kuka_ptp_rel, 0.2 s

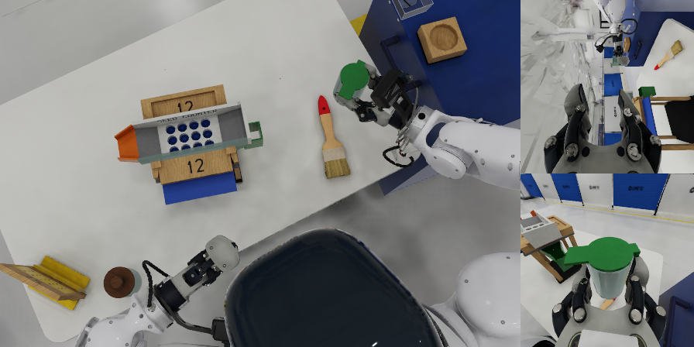R joints -13 1 -16 -112 -15 4 -33, 445 -332 266, 91 39 -12, 39 -92 -2, 63. L joints 40 -17 -22 -127 121 16 28, 276 34 350, 12 -99 0, 0 0 -100, 49. Camera 195 26 1299, 17 -11 -98, -52 -85 0

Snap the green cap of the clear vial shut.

R: PTP_REL {A1 0.23, A2 0.97, A3 0.13, A4 -0.03, A5 3.90, A6 3.47, A7 -0.25}
R: GRIP(21.9)
L: GRIP(49.5)
